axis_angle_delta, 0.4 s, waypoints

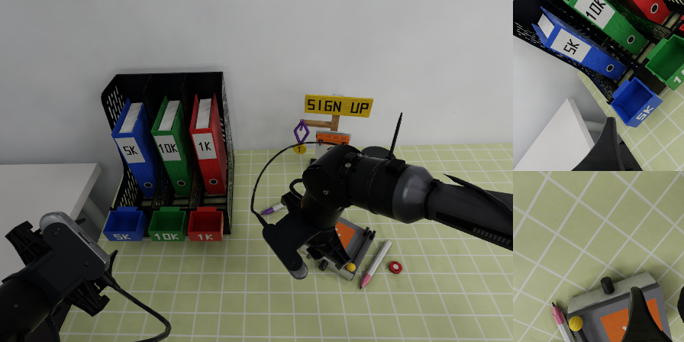R 273 -42 108, 10 8 -99, 81 57 12, 32. L 233 287 210, 84 0 -54, -44 -59 -68, 59. Camera 23 24 591, 67 4 -74, 0 -100 -5

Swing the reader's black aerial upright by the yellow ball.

right position: -2.5 -8.5 -0.6; rotation: -0.59 -0.14 0.80 22.1; gripper: 3.2
left position: 0.0 0.0 0.0; rotation: 0.41 0.47 -0.78 0.1; gripper: 5.9
